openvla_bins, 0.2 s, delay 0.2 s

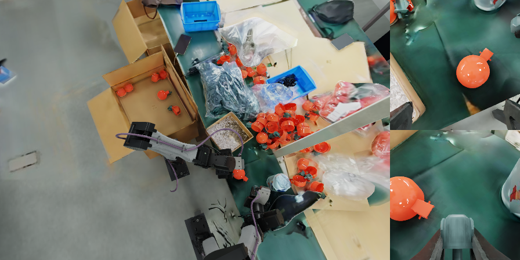R 297 297 927, 19 -54 82, 96 26 -6, 21. L 174 167 902, 64 23 74, -1 96 -29, 82. Camera 1336, 0 -28 -96

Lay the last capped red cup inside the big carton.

128 128 128 128 128 128 0 129 133 146 131 121 131 234
